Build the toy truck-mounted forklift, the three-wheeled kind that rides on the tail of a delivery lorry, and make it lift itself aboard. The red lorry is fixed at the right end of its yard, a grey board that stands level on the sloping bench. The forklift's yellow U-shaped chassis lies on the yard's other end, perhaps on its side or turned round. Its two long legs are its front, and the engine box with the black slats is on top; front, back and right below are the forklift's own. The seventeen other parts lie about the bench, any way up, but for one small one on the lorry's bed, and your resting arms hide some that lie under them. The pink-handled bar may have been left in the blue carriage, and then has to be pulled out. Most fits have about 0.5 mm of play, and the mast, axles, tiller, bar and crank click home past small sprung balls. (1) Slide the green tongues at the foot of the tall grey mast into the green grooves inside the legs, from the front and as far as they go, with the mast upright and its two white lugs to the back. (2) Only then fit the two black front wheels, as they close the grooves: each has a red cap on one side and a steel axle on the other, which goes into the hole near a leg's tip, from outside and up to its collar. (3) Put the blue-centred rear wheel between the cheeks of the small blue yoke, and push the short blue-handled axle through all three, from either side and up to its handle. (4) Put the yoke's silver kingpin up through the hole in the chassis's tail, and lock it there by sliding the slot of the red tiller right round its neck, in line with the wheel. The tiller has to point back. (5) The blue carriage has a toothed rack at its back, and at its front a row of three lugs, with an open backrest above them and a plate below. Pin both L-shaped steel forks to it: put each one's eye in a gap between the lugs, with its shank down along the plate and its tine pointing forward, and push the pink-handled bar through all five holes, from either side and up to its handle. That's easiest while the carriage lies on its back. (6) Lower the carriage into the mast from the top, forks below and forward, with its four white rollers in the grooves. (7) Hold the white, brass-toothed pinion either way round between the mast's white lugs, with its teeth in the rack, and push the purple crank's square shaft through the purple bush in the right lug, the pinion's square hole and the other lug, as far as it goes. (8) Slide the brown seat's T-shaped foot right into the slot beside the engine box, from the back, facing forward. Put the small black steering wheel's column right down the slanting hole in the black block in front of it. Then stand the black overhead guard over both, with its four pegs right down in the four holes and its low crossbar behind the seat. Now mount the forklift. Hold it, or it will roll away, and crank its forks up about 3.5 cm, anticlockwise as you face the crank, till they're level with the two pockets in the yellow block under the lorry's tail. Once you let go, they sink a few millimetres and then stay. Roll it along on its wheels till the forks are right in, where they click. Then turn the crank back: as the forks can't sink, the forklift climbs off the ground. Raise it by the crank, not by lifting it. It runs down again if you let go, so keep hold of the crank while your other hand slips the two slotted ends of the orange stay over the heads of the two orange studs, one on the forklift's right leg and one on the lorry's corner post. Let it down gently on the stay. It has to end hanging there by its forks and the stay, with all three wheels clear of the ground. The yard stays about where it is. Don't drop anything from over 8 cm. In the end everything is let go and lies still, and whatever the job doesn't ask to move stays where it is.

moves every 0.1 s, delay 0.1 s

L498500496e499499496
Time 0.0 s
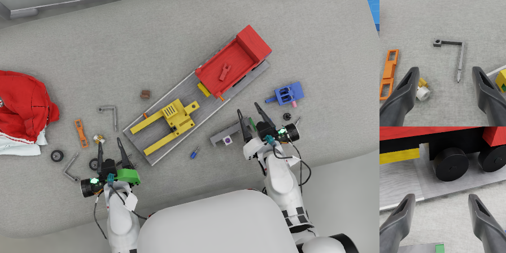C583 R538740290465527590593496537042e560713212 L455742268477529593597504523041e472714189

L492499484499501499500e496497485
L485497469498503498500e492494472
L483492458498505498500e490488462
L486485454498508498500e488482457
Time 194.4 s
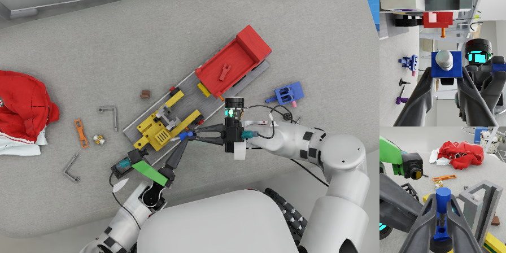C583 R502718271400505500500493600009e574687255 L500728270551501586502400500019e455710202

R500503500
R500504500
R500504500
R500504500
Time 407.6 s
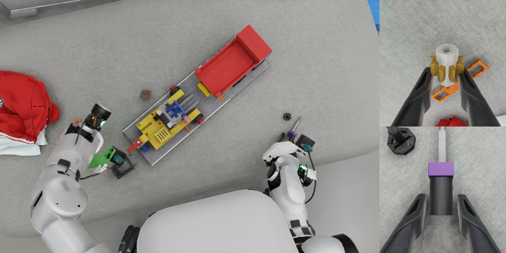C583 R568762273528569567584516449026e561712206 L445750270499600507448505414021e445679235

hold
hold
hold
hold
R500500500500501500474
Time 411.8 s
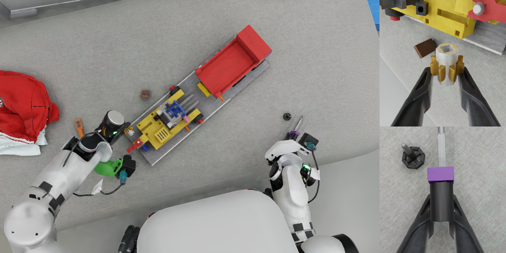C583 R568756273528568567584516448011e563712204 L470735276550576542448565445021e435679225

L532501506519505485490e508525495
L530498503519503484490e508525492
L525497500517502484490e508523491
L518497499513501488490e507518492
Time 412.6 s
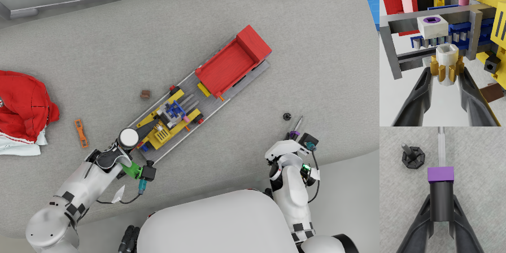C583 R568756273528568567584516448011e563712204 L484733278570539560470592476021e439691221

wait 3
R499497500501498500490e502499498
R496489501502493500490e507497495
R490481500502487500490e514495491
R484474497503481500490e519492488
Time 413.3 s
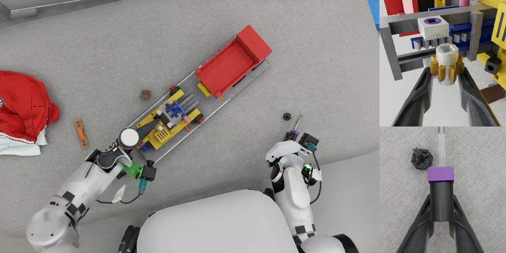C583 R567752274523567570588517455011e565711202 L484733278570539560470592476021e439691221

R477470492503476501490e522489485
R471469486501474501490e522487485
R469470481500474501490e521486487
R471474478499476501490e519486489
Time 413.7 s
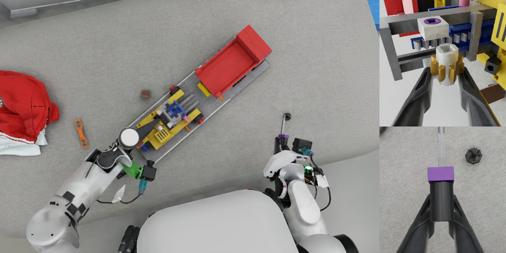C583 R556740270496565576597519488011e573706197 L484733278570539560470592476021e439691221

R477480480498481501490e515488492
R486488487499488501490e509493496
R494496495500495500490e503497499
R498500499
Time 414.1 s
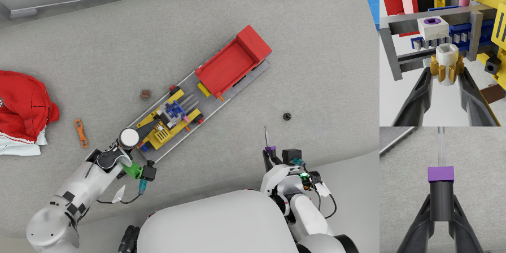C583 R548733263478566571597521511011e579702194 L484733278570539560470592476021e439691221

hold
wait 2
R496501501e499502502
R486504503499496501490e496507508
R472506505498491502490e492512515
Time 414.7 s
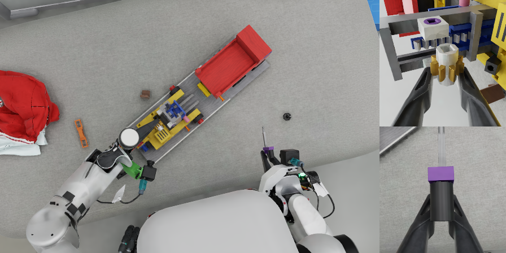C583 R546733263477567571597521513011e578703195 L484733278570539560470592476021e439691221

R459506506498488501490e488516523
R450505506499484500490e485517529
R445503506500481498490e482516534
R445500505502480496490e481513536
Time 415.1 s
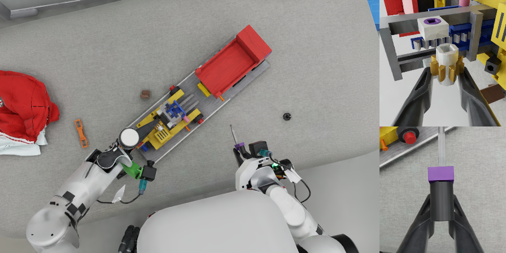C583 R525736265461569561591520535011e573709207 L484733278570539560470592476021e439691221

R449497503504480494490e481509536
R456496502506481492490e482505534
R465495502507484491490e485502530
R475496501506489492490e488500523
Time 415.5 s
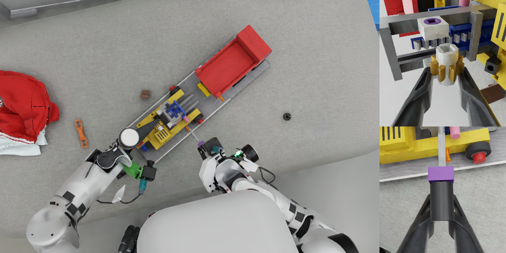C583 R508735266454570555581509557011e567712219 L484733278570539560470592476021e439691221

R486497501504494496490e493500513
R494499500501497499490e497500504
hold
hold
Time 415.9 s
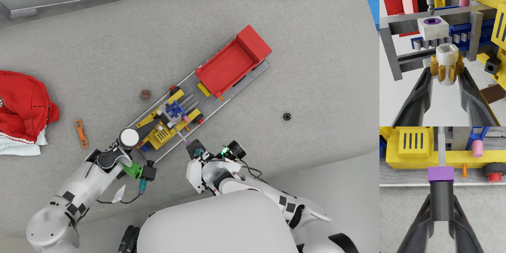C583 R503734266453570554577502564011e564712224 L484733278570539560470592476021e439691221

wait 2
L501500501
L501500502500499500490
L502500503
L502500503501499500490
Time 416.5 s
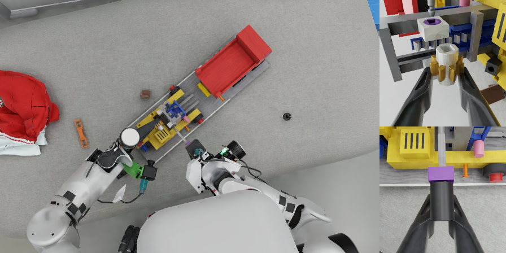C583 R503734266453570554576502564011e564712224 L485733278570539560470592476021e440691221

L502499503
L502499503501499500490
L501499502
hold
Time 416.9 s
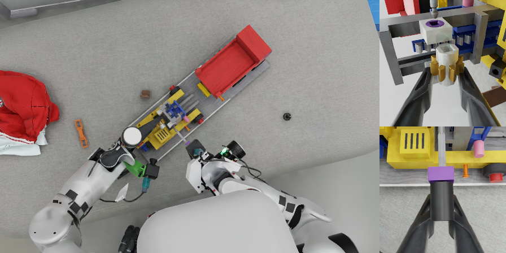C583 R503734266453570554576502564011e564712224 L485733279569538562470592477021e440692222

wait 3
L499500501
L499500502
L501500502
L503499503
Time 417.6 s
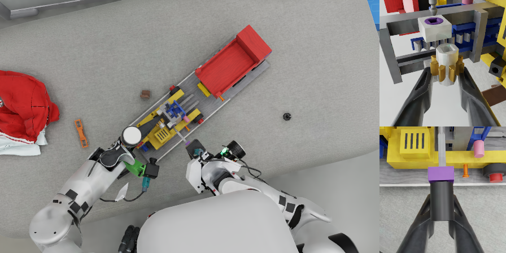C583 R503734266453570554576502564011e564712224 L485733279569538562470592476021e441692222

L502499503
L502499502
L502499502
L502499503
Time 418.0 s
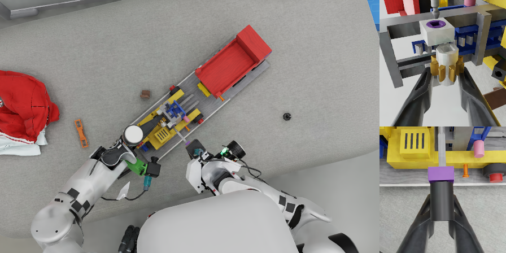C583 R503734266453570554576502564011e564712224 L486733280569538562470592477021e441692223

L502499503
L503499503
L503499503
L502499503
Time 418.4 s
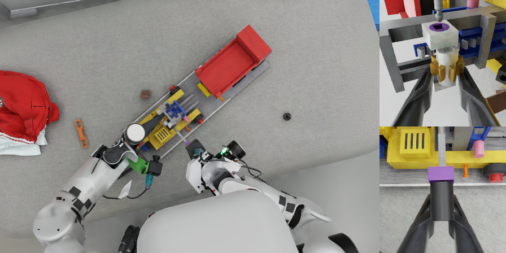C583 R503734266453570554576502564011e564712224 L487733281569538562470592477021e442692223

L501500502
L502500502
L502499502
L501499502
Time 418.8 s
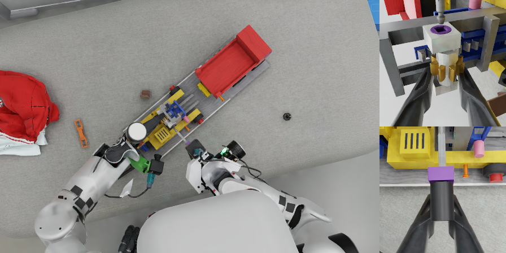C583 R503734266453570554576502564011e564712224 L488733281569538562470592477021e443693224

L502499502
L502499503
L502499503
L501499502
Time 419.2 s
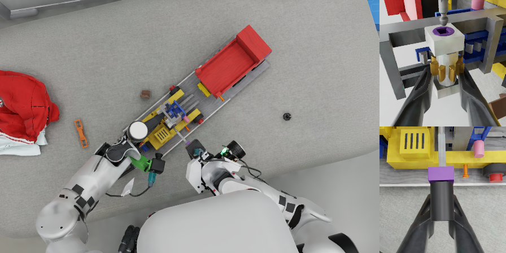C583 R503734266453570554576502564011e564712224 L488733282569538562470592477021e443693224

hold
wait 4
R500500501501501500490 L501500500
R500501502 L501500500
R500501502
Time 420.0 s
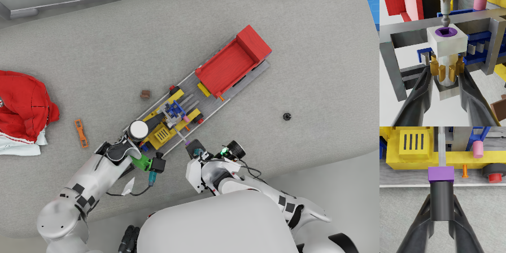C583 R503734266454570554577501564011e563712224 L489733282569538562470592477021e443693225

R499500502
R498500502
R498500502e495502495
R499500502e495502495
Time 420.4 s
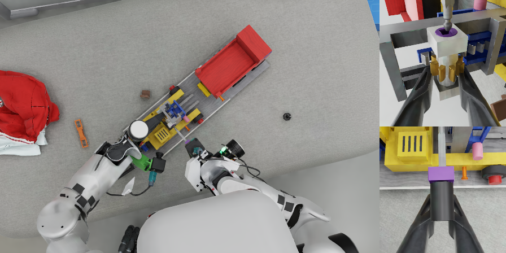C583 R503735267454570555577501564011e563712224 L489733282569538562470592477021e443693225

R499501501
R498500502
R499499502
R499500502
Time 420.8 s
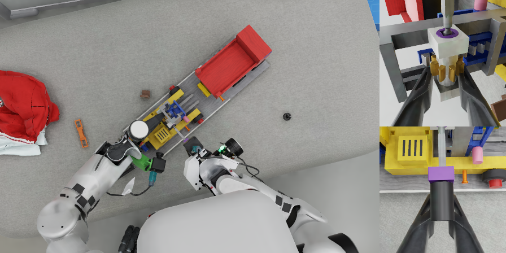C583 R502735268454570554577501564011e561713223 L489733282569538562470592477021e443693225

R498500502
R498500502
R498500502
R498500502
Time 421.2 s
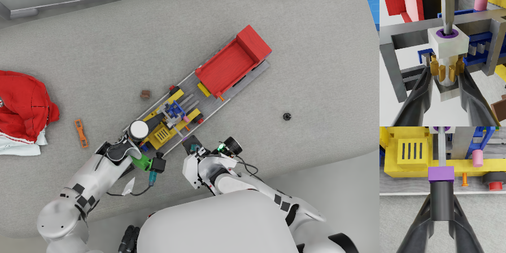C583 R501735268454570554577501564011e560713224 L489733282569538562470592477021e443693225

R498499503
R498499503
R499500502
R499500502
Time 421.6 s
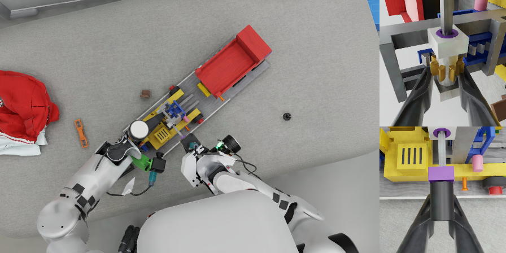C583 R501735269454570554577501564011e560713225 L489733282569538562470592477021e443693225

R498500502
R498500502
R499500502
R498500502
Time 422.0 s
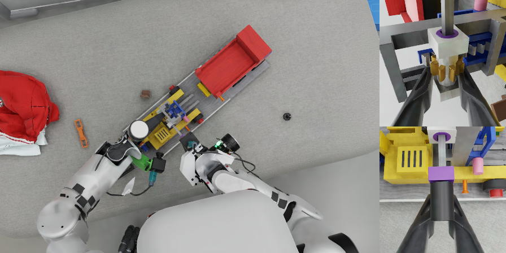C583 R500735270454570554577501564011e559712225 L489733282569538562470592477021e443693225

R498500502
R498500503
R498499503
R498499502
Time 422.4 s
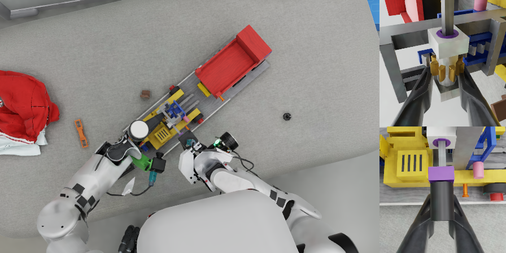C583 R499735271454570554577501564011e558712226 L489733282569538562470592477021e443693225

R498500502
R498500503
R499500502
R499500502
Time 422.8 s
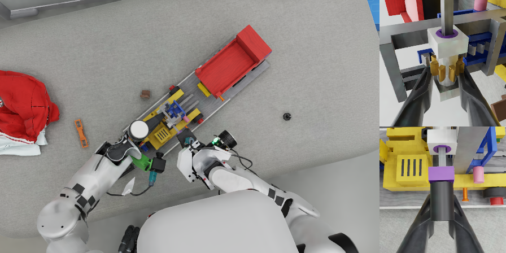C583 R499735272454570554577501564011e557712227 L489733282569538562470592477021e443693225

R498500502
R498500502
R498500502
R498500503
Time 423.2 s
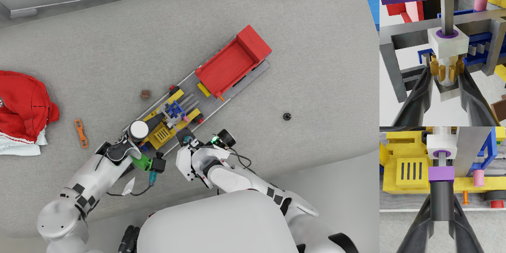C583 R498735273454570554577501564011e557712227 L489733282569538562470592477021e443693225

R498499503
R498499502
R498500502
R498500502
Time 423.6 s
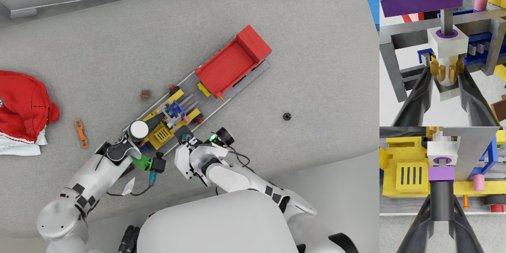C583 R497735273454570554577501564011e556712228 L489733282569538562470592477021e443693225

R498500502
R498500503
R498500502
R498499502
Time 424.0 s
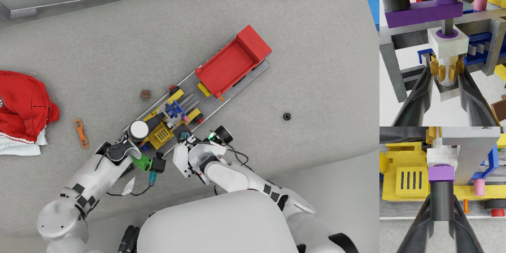C583 R496735274454570554577501564011e555712229 L489733282569538562470592477021e443693225

R498499503e501498507
R498500503e501498507
R499500502
R499500501
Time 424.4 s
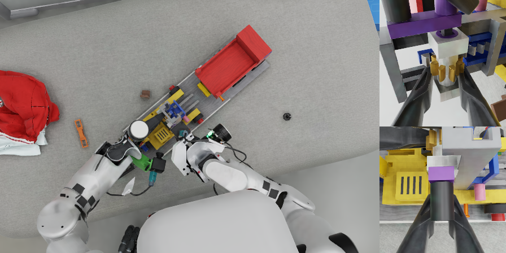C583 R496735275454570554577502564011e555711231 L489733282569538562470592477021e443693225

R498500502
R498500502
R499499502
R498499502
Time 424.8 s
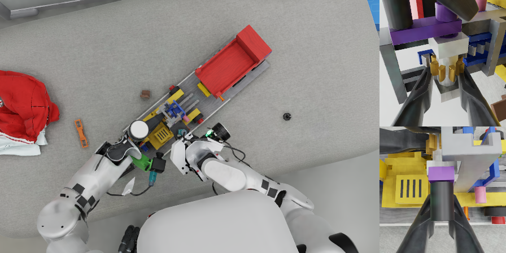C583 R495735276454570554577501564011e554711231 L489733282569538562470592477021e443693225

R498500502
R499500502
R499499502
R500500500 L500500500
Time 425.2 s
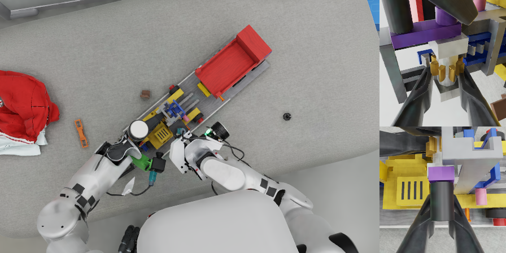C583 R495735276454570554577501564011e554711231 L489733282568538562470592477021e443693225

hold
hold
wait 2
R500500500500500500531 L500500500500500500514
R500500500500500500531 L500500500500500500507
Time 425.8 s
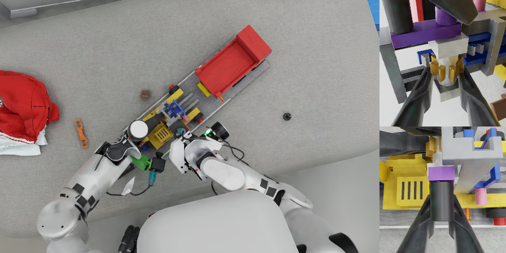C583 R495735276454570554577501564014e554711231 L489733282569538562470592477022e443693225

R500500500500500500523
R500500500500500500505
hold
hold
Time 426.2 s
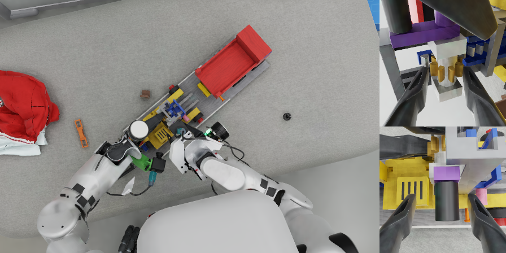C583 R495735276454570554577501564040e554711231 L489733282569538562470592477028e444693225

hold
R501498499
R502497498
R503497497
R502498498
R502499498
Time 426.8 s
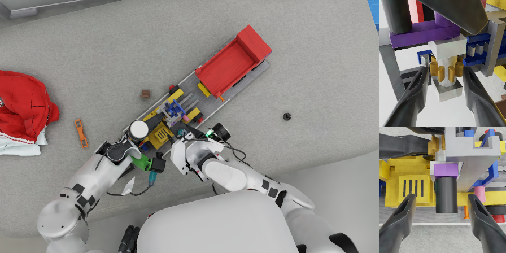C583 R495733276453570554577501564040e554711231 L489733282569538562470592477028e444693225

R502498498
R502498497
R502498498
R502499498
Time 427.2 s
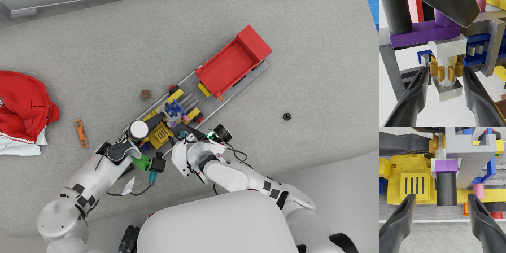C583 R496732275453570554577501564040e555711231 L489733282569538562470592477028e443693225

R502499498
R502499498
R502499498
R502499498
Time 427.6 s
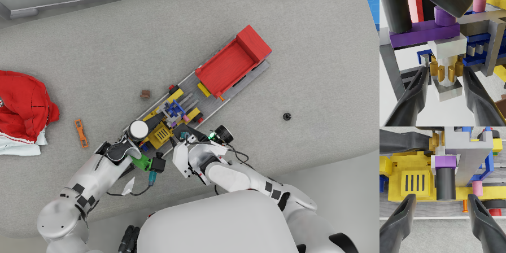C583 R497731274453570555577501564040e556711231 L489733282569538562470592477028e443693225

R502499498
R502498498
R502498498
R502499498
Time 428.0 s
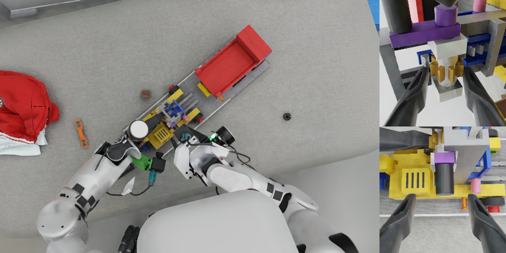C583 R497730273453570555577501564040e557711230 L489733282569538562470592477028e443693225

hold
hold
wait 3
L495498496e495498496
L487493489e485493490
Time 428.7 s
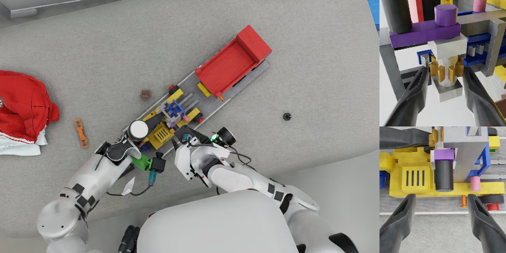C583 R498730273454570554577501564040e557711230 L488733282569538562470592477028e443692224

L486492487e484492488
L493497492e492496494
L499500497
hold
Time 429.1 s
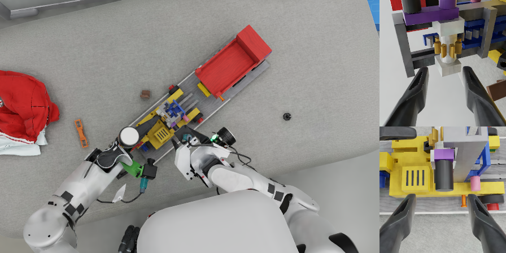C583 R498730273454570554577501564040e557711230 L484731279569538562470592477028e439690221

hold
hold
R502499498501500501500e504500499
R509496493505500505500e517500494
R516492487509499509500e530499489
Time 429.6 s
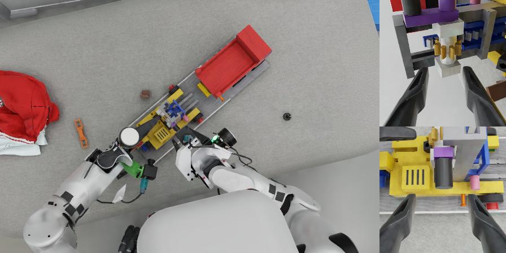C583 R498730272452568556577502564040e559711229 L484731278569538562470592477028e439690221

R520490480509498510500e536497486
R518489478507497509500e533494487
R512492484504498506500e521495491
R505497494e508498496
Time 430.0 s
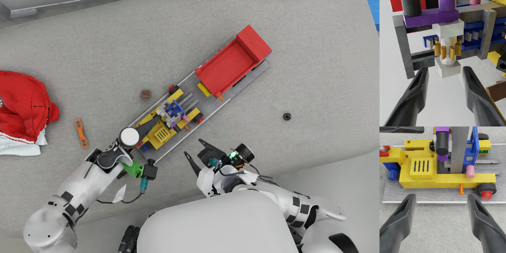C583 R505725265442553562575504566040e571710225 L484731278569538562470592477028e439690221

hold
hold
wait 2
R498502501e499500501
R494506502e495501502
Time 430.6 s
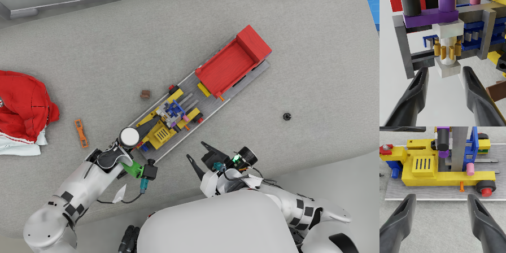C583 R506725264441552562575505566040e573710224 L484731278569538562470592477028e439690221

R489512504501500503500e491503503
R485517506502501504500e487503504
R482520506503501504500e484504505
R480521506504500504500e482504505
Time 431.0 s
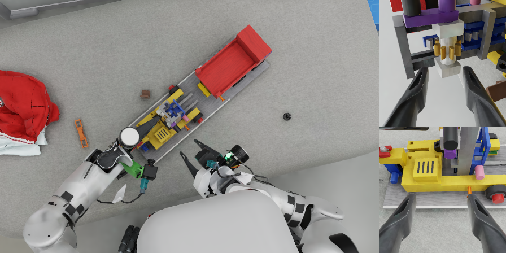C583 R501731266440548564575506566040e569711225 L484731278569538562470592477028e439690221

R481522505505500503500e481503506
R483520504506501503500e480502506
R486517505506501503500e481501506
R488514504507501502500e482500505
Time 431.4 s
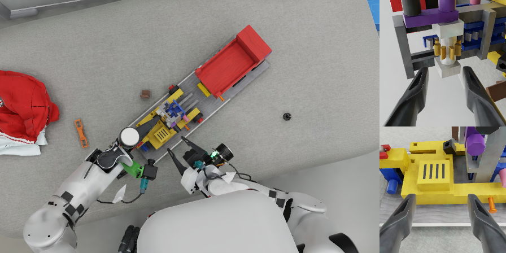C583 R494741269438539568576505565040e560712228 L484731278569538562470592477028e439690221

R490511503507500502500e485500504
R493507502505500501500e488499503
R496503502503500500500e493499502
R498501501e497500501
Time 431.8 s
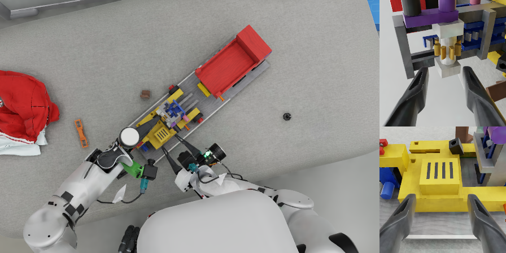C583 R491744269438533571576501565040e556712229 L484731278569538562470592477028e439690221

hold
hold
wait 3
L492497494e494497494
L479490482e482489481
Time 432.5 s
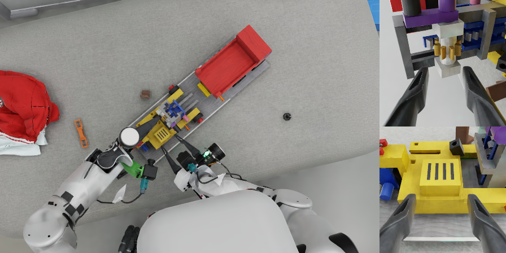C583 R491744270438532572576501565040e555712229 L484730278569538562470592477028e438690220

L477487480e480487478
L488493490e490493489
L498499497
L500500499
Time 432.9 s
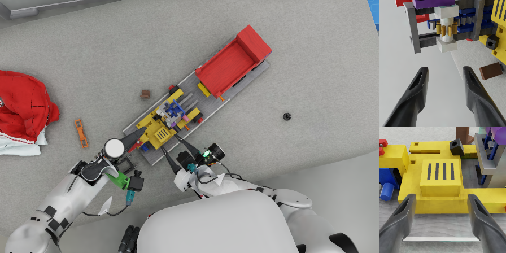C583 R491744270438532572576501565040e555712229 L477727272569538562470592476028e433686215

hold
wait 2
L501498504500498498500e501502501
L504494513501493493500e505506503
L506489524501485487500e509511505
